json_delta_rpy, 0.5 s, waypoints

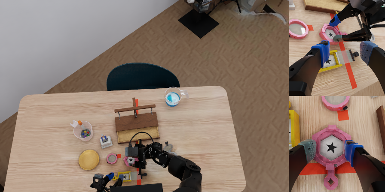R 250 37 31, 3 63 -77, 100 -6 -2, 45. L 160 101 114, 78 -51 -37, -29 -81 51, 48. Camera -29 -26 1299, 44 -2 -90, -6 -100 -1

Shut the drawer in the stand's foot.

{"right": {"position": {"x": -21.1, "y": -35.1, "z": 28.4}, "rotation": {"roll": 1.1, "pitch": -0.2, "yaw": -0.3}, "grip": 0.46}, "left": {"position": {"x": 54.7, "y": -26.5, "z": -17.5}, "rotation": {"roll": 10.7, "pitch": 4.7, "yaw": 1.0}, "grip": 0.34}}
